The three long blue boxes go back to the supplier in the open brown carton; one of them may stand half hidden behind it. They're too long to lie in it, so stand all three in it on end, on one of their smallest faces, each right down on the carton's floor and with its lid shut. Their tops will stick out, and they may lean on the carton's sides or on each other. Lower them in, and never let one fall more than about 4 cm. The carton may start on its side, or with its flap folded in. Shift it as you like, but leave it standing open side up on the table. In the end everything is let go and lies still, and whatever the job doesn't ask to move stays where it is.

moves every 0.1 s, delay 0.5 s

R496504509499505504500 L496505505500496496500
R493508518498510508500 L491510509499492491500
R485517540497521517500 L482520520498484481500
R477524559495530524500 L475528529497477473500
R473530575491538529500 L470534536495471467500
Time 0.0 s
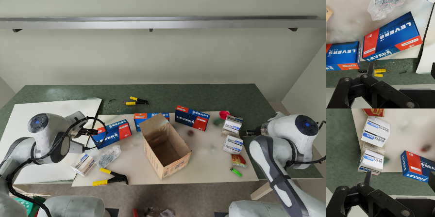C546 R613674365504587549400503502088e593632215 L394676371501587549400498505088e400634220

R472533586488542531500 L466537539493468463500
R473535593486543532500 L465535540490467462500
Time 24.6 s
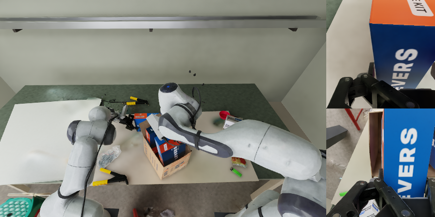C546 R512685365506600502451501587053e591605277 L447757449587550499501495400087e412654356

R502529493498502506490 L504500505501500497460
R501521494498502506490 L502490505501500501460
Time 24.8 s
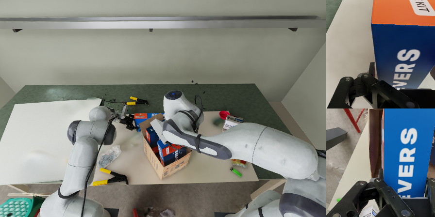C546 R514694365505600502451501587053e592605277 L447757449587550499502496400071e412654356

R500517495498502505490 L500480504501500505460
R500511495498502505514 L496459503500500513490
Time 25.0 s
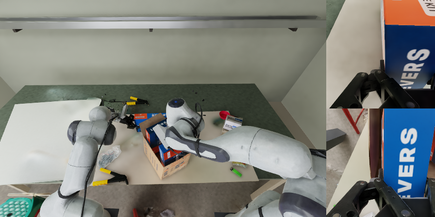C546 R516703364504600502451500587053e592605277 L447757450587549501503497400056e412654356

R501509494498502505513 L493439502499500520490
R501509494498502505513 L492417500498499528490
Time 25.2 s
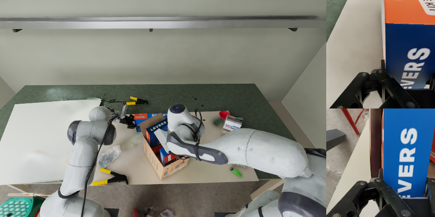C546 R516709364503600502451500587053e591605278 L447757451588548501503497400055e412654356

R502509493497502505507 L491401498498498532490e519427449
R505500490496502504500 L497396494498497535490e520429444
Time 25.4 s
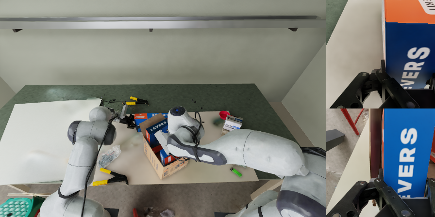C546 R516711364503600502451500587053e591606278 L448756451587549501503498400055e412654356

R506489489496502503500 L502398490498497536490
R509472490497502502500 L510413488499497537490
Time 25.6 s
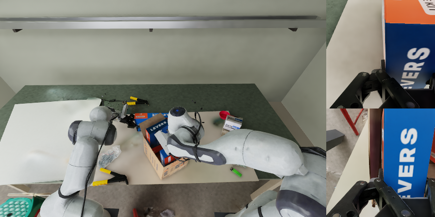C546 R516711364503600502451499587058e591606278 L448754452585553500502498400055e414652354

R511457490496502502500 L515426489499497538490
R527451490496501502513 L516439494499497536490
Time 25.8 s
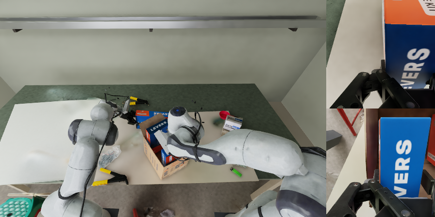C546 R515710365501600503451498587066e591606278 L449740455572570499501498400055e419643348

R543451491496501502513 L514446498500497535490
R565462493496501502523 L503434500500497532490
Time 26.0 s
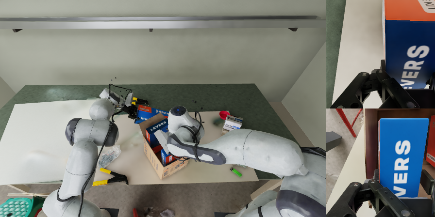C546 R514709365500600503451497587065e591605278 L450729455561579499501497400055e422637344

R580471493496502502511 L493420503500497530490
R589484493496501502510 L473406503501495524490
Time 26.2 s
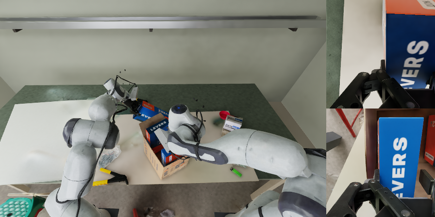C546 R516701365500600503451497587066e593605275 L456717452541591498501497400055e427632337

R594495491497501502500 L458397502503493519490
R596504490 L444395497504491513490
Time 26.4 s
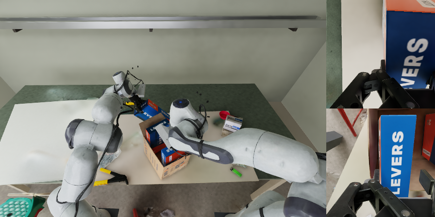C546 R521692366500600503451497587078e596605271 L462711451526596497501497400055e432632335

R597509490 L438396490504490508490
R593510490 L438398481504489505490
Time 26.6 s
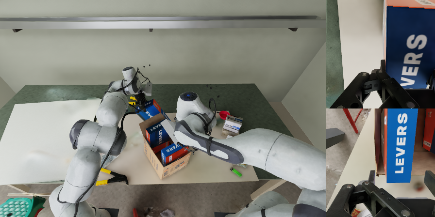C546 R529686366500600503451498587089e599606267 L464706449516599496501495400055e434633335

R589510490 L439398473503489504490
R570511489 L447396464503488504490
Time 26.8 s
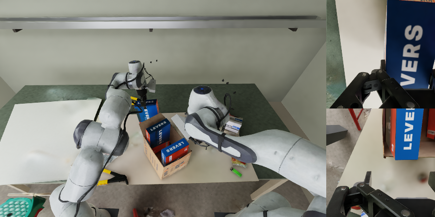C546 R543682367499600502452498588089e603607262 L462695449507600495501495400055e434635336

R554511489 L453396458503487504490
R530513488 L465398451504486504490
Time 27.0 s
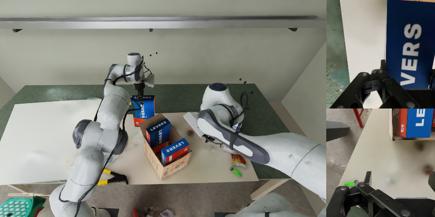C546 R557681368499600501452498588089e606608256 L456683449504600496504495400055e432634337

R514514488 L473401447504486504490
R506515488 L487407441504485504490
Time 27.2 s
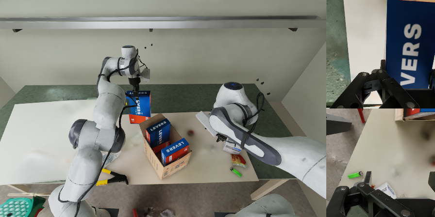C546 R574680368499600502453498588089e608610251 L448669446503600495508495400055e428632336

R504515488 L497413437504485504490
R504514488 L511424435505484504490
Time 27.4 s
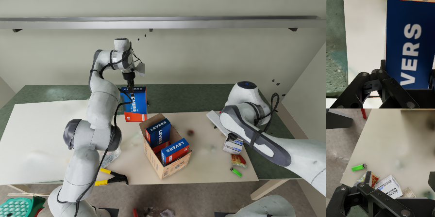C546 R581679368498600502453498588089e609611250 L444660442503600495510495401055e426630335

R503512490 L522434433505484504490
R502507493 L533446433504484504490
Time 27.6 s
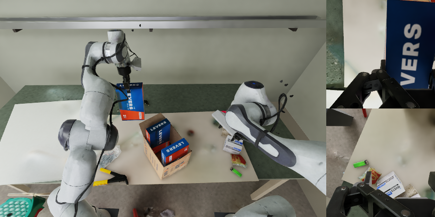C546 R584679368498600502453497588089e609611249 L442648435503600495514495401055e424627334

R501503496 L540457432503484502490e500469447
R501500500 L543471436502484501490e496470446
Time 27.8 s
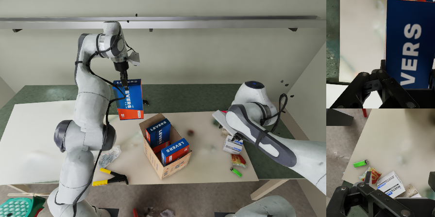C546 R584680368498600501453498588089e609611249 L444638426503600495519494402055e423625331

R501499502 L546481440502485500490
R500499503 L550491446502486499490
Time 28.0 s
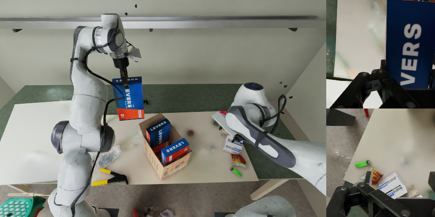C546 R584682366499600500452500588089e610611248 L451627415501600497525497403055e425622326

R500500503 L552498452503487499490
R500500503 L550504461504487499490
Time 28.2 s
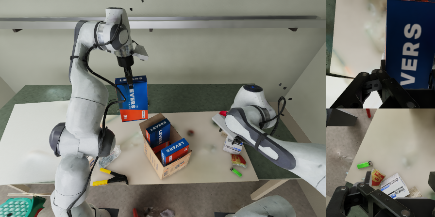C546 R584683365499600499452500588089e610612247 L458623408500600498530498405055e427620322

R500501502 L546508468504488500490
L535508476504489500490
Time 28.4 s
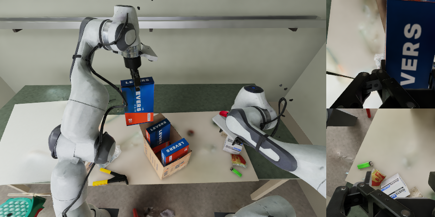C546 R585683364499600500452499588089e610612246 L468622399499600497535497406055e428617316

L525507483504490500490
L514502490505491499490
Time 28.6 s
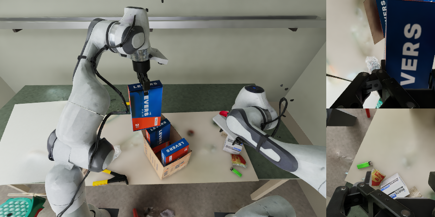C546 R585683365498600500452499588089e610612246 L483624389499600496540497409055e430615310

L508498495506491499490
L497491499506492499490
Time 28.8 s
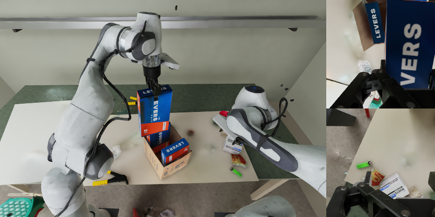C546 R585683365498600501452499588089e610612246 L491626385499600496543497410055e432615308

L489485501506493499490
L483481502506494499490
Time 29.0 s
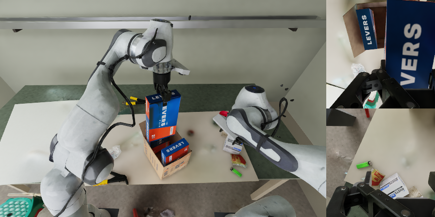C546 R585683365498600501452499588089e610612246 L499631381499600495545496411055e433615306

L481480503506495499490
L482479503506495499490
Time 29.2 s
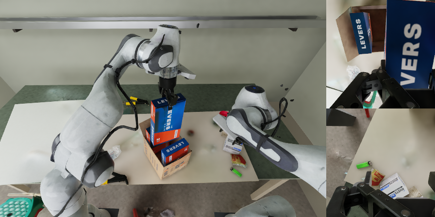C546 R585683365498600501452499588089e610612246 L504634379499600495547496412055e434615305

L483480501505496499490
L487484498503498499490
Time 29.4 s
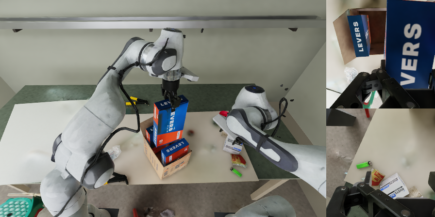C546 R585683365498600501452499588089e610612246 L506635378499600495548496413055e434615305

L492489497
L497495498
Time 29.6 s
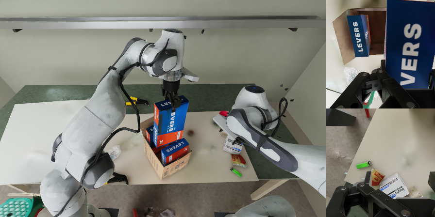C546 R585683365498600501452499588089e610612246 L505635379499600496550497413055e434615304

hold
L503502502
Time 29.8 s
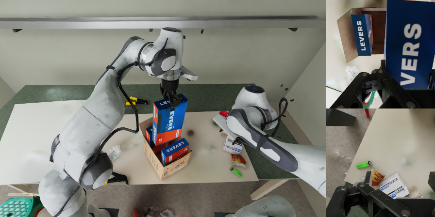C546 R585683365498600501452499588089e610612246 L503632380499600499552499414055e432614303

L503502503
L502501503
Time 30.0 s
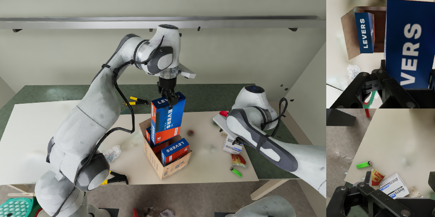C546 R585683365498600500452499588089e610612247 L501630379500600499552500415055e430613303

L501500503
L501500503
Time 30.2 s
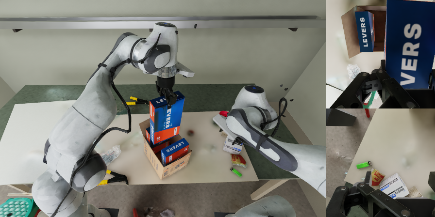C546 R585683365498600500452499588089e610612247 L501630379500600499552499415055e430612302

L501500503
L501500503
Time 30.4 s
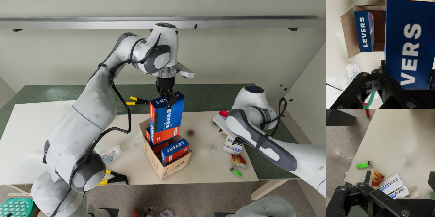C546 R585683365498600500452499588089e610612247 L501630378500600499552499414055e430612302

L501499503
L500498503
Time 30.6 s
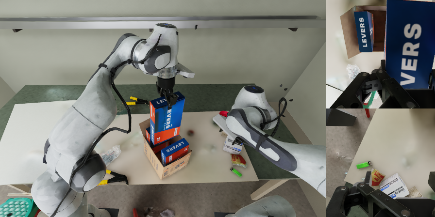C546 R585683365498600500452499588089e610612247 L501630379500600499552499414055e430612302

L500498502
L499498502
L498499502
L498499501
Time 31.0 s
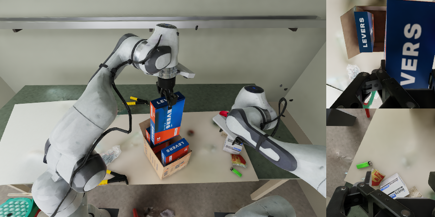C546 R585683365498600500452499588089e610612247 L501631379500600499552499414055e430613302

L498500501
hold
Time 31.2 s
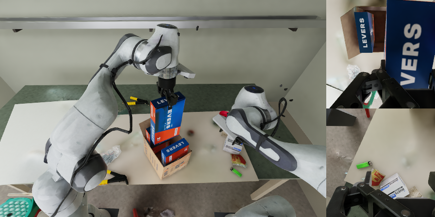C546 R585683365498600500452499588089e610612247 L502631379500600499552500414055e430613302

hold
hold
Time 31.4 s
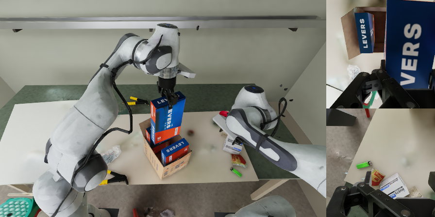C546 R585683365498600500452499588089e610612247 L502630379500600500552500415055e431613303

hold
hold
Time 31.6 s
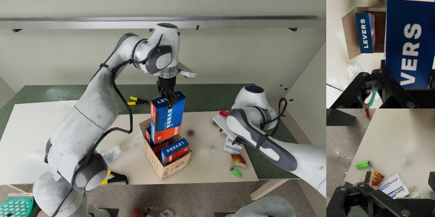C546 R585683365498600500452499588089e610612247 L502630379500600500552500415055e431613303

hold
hold
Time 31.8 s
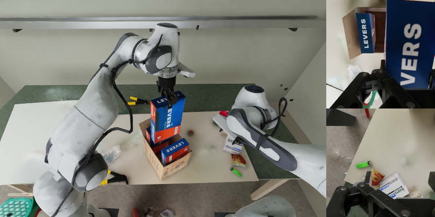C546 R585683365498600501452499588089e610612247 L501630380499600500552500415055e431613303

hold
L502506504502497499490
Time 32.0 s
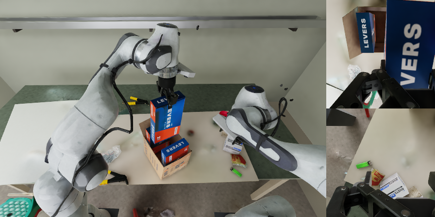C546 R585683365498600501452499588089e610612247 L501630379499600500552500415055e431613303

L503512509504494499490
L504529508504494499490
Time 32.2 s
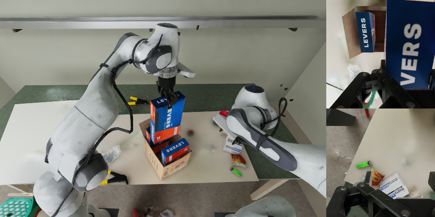C546 R585683365498600501452499588089e610612247 L501630379499600500552500415055e431613303

L506544504503495499490
L507557498501498498490
L507565495498499497490e480488470
L505569493496500496490
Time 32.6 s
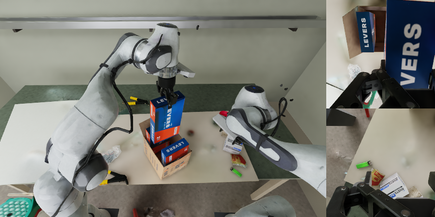C546 R585683365498600501452499588089e610612247 L501630381499600501553501415055e431613302

L503569493495500495490
L503570492495501494490e484493480
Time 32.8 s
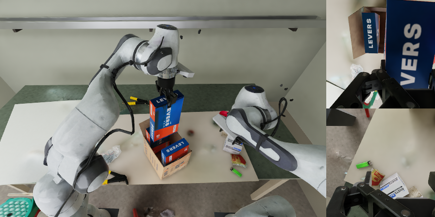C546 R585683365498600501452499588089e610612247 L500633383497600505556506417055e431612299

L503569492495501493490e496497475
L502573491497501493490
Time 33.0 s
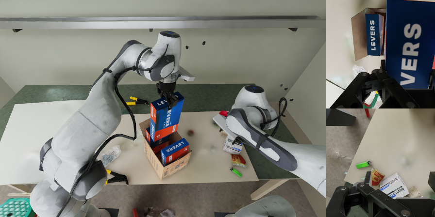C546 R585683365498600501452499588089e610612247 L501641384495600508557510418055e431611293

L498574493500500494490
L493575494503499496490e527510452
